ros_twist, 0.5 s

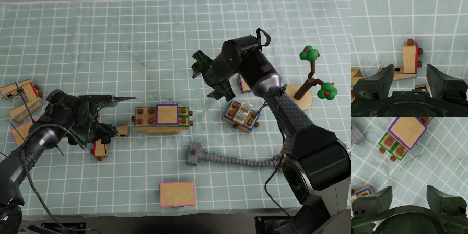R 383 -102 157, 19 24 -95, 75 59 30, 57. L 260 202 74, 0 -1 -100, 1 100 -1, 58. Camera 3 -12 856, 38 -1 -93, -3 -100 0

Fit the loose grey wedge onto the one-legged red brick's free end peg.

right_twist: {linear: {x: 0.002, y: -0.001, z: -0.001}, angular: {x: 0.02, y: 0.01, z: -0.04}}
right_gripper: {position: 0.057}
left_twist: {linear: {x: 0.000, y: 0.000, z: 0.000}, angular: {x: 0.00, y: 0.00, z: 0.00}}
left_gripper: {position: 0.058}
